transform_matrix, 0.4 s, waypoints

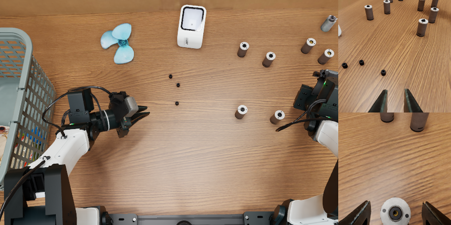R 385 -386 69, 70 -24 -68, -33 -94 0, 47. L 312 123 127, 34 -87 -37, -93 -37 2, 13. Camera 33 29 902, 33 3 -94, -1 -100 -4
right matrix: 0.639 -0.327 0.696 0.385 -0.223 -0.945 -0.239 -0.386 0.736 -0.003 -0.677 0.069; gripper: 0.047
left matrix: 0.151 -0.930 0.336 0.312 -0.338 -0.367 -0.867 0.123 0.929 0.017 -0.370 0.127; gripper: 0.013

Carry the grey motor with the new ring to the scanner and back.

right matrix: 0.629 -0.325 0.706 0.383 -0.219 -0.946 -0.241 -0.385 0.746 -0.003 -0.666 0.058; gripper: 0.048
left matrix: 0.151 -0.929 0.338 0.311 -0.336 -0.370 -0.866 0.123 0.930 0.017 -0.368 0.126
